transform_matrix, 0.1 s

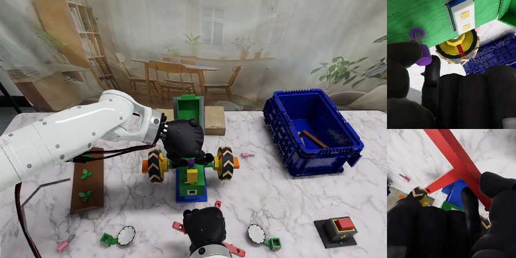R 298 -20 107, 12 24 -96, -98 18 -8, 13, tips -9 -147 192, 0 -158 184, -30 -137 94, -13 -136 82, 2 -128 80. L 451 -8 189, -16 -5 -99, 30 -95 0, 14, tips -27 155 182, -18 166 176, -29 139 86, -18 136 76, 1 130 70. Camera 86 -10 715, 68 0 -73, -1 -100 0
right matrix: -0.149 -0.981 0.124 0.298 -0.955 0.175 0.241 -0.020 -0.258 -0.082 -0.963 0.107; gripper: 0.013; thumb: -0.009 -0.147 0.192; index: 0.000 -0.158 0.184; middle: -0.030 -0.137 0.094; ring: -0.013 -0.136 0.082; little: 0.002 -0.128 0.080
left matrix: 0.940 0.301 -0.158 0.451 0.297 -0.954 -0.051 -0.008 -0.166 0.001 -0.986 0.189; gripper: 0.014; thumb: -0.027 0.155 0.182; index: -0.018 0.166 0.176; middle: -0.029 0.139 0.086; ring: -0.018 0.136 0.076; little: 0.001 0.130 0.070

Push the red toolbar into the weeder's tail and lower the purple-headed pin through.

right matrix: -0.026 -0.997 0.079 0.291 -0.983 0.040 0.178 -0.005 -0.180 -0.073 -0.981 0.113; gripper: 0.003; index: -0.001 -0.158 0.184
left matrix: 0.940 0.301 -0.158 0.451 0.296 -0.954 -0.050 -0.008 -0.166 0.000 -0.986 0.188; gripper: 0.007; index: -0.018 0.166 0.177
